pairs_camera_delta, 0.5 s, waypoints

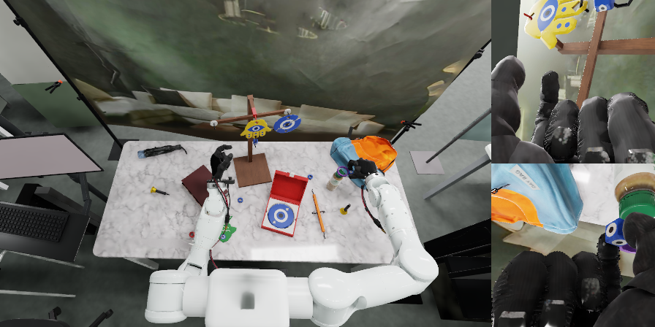R 497 40 1213, -40 35 85, -26 84 -47, 14, tips -17 -153 178, -14 -166 171, -14 -128 91, -2 -131 77, 6 -133 70. L -64 -51 1049, 61 -50 -62, -17 -84 51, 24, tips -32 148 194, -15 168 191, -29 126 96, -17 127 82, -2 122 75. Camera 1291, -1 -49 -87

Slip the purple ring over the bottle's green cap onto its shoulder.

R: position x=+1 y=-1 z=+15 rotation rx=+0.0 ry=+0.7 rz=+1.1 grip=-9 thumb thumb_x=+0 thumb_y=+0 thumb_z=+0 index index_x=+0 index_y=+0 index_z=+0 | L: position x=+0 y=+0 z=+0 grip=+2 thumb thumb_x=+0 thumb_y=+0 thumb_z=+0 index index_x=+0 index_y=+0 index_z=+0
